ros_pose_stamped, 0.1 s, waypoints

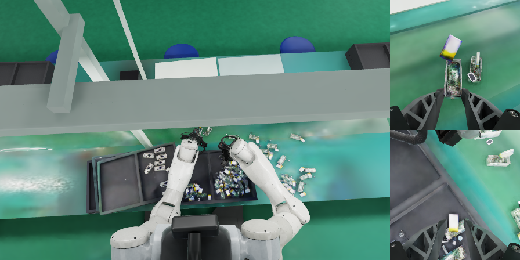R 403 -172 106, 21 29 -93, 83 -56 2, 25. L 537 -41 65, 59 -27 -76, -41 -91 0, 22. Camera 78 -1 1315, 37 -2 -93, -6 -100 0
right_pose: {position: {x: 0.4028, y: -0.1724, z: 0.1060}, orientation: {x: -0.866, y: -0.465, z: -0.166, w: 0.078}}
right_gripper: {position: 0.0253}
left_pose: {position: {x: 0.5368, y: -0.0407, z: 0.0646}, orientation: {x: 0.918, y: -0.196, z: 0.338, w: 0.073}}
left_gripper: {position: 0.0223}

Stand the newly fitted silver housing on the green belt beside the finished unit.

right_pose: {position: {x: 0.4027, y: -0.1724, z: 0.1053}, orientation: {x: -0.867, y: -0.464, z: -0.165, w: 0.079}}
right_gripper: {position: 0.0252}
left_pose: {position: {x: 0.5383, y: -0.0395, z: 0.0633}, orientation: {x: 0.918, y: -0.193, z: 0.339, w: 0.071}}
left_gripper: {position: 0.0070}
